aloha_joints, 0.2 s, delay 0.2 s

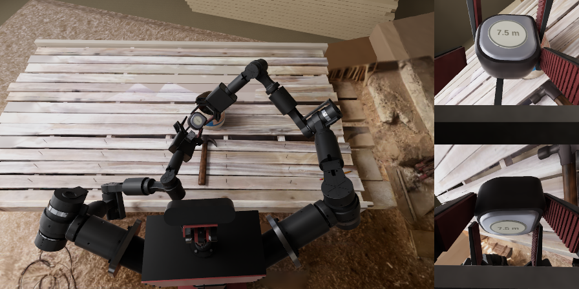R joints -23 63 64 -66 85 86 72, 543 18 347, -2 62 -78, -43 -71 -56, 73. L joints 46 97 -34 -106 31 95 -31, 513 42 347, 91 -24 -34, -40 -74 -55, 84. Camera -197 -33 1360, 50 -2 -86, -5 -100 0
[0.807, 1.690, -0.596, -1.855, 0.550, 1.663, -0.546, 0.98, -0.395, 1.092, 1.126, -1.151, 1.490, 1.508, 1.253, 0.85]

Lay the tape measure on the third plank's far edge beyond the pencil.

[0.749, 1.717, -0.606, -1.930, 0.525, 1.781, -0.487, 1.00, -0.315, 1.050, 1.164, -1.039, 1.519, 1.593, 1.180, 0.37]
